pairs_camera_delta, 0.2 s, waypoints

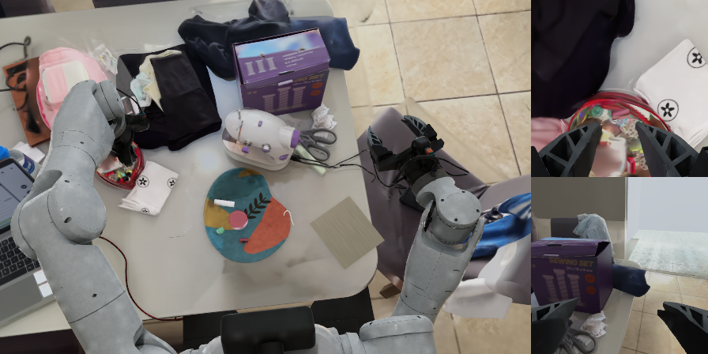R 270 -109 1087, -36 -76 54, 93 -34 13, 79. L -340 -62 1239, 2 32 95, 40 86 -30, 32. Camera 1214, -2 -32 -95

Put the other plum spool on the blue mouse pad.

L: position x=+0 y=+1 z=+3 rotation rx=+0.2 ry=+0.3 rz=+0.5 grip=+1
